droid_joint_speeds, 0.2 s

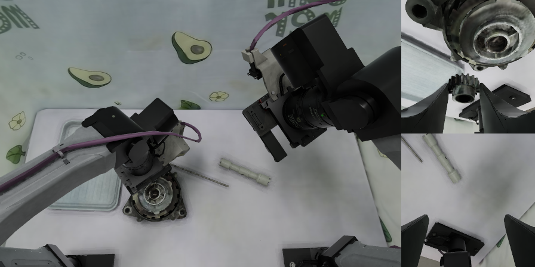R joints 33 86 100 -83 6 -2, 241 -172 269, 36 12 -93, 54 -83 11, 87. L joints -42 95 71 -68 0 13, 191 147 104, -1 1 -100, -82 -57 1, 35. Camera 52 -5 728, 38 -1 -92, -3 -100 0

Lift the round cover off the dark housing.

[0.55, 0.17, -0.19, 0.15, 0.00, -0.60, 0.00, 1.05, -0.17, -0.52, 0.26, 0.01, 0.01, 0.75]
